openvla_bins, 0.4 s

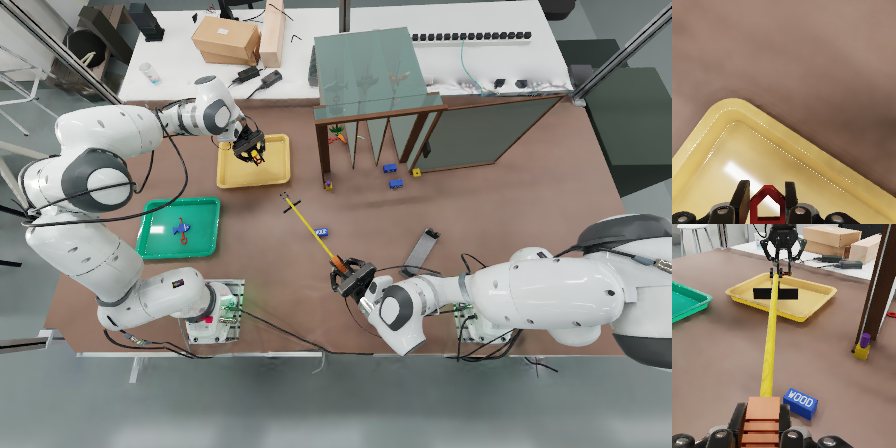R 1 126 853, -55 -50 67, 78 -60 19, 22. L -324 -264 1067, 22 50 84, -78 61 -16, 25. Camera 1051, -2 -32 -95

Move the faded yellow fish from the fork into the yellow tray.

128 128 128 128 128 128 0 116 121 162 156 104 135 0
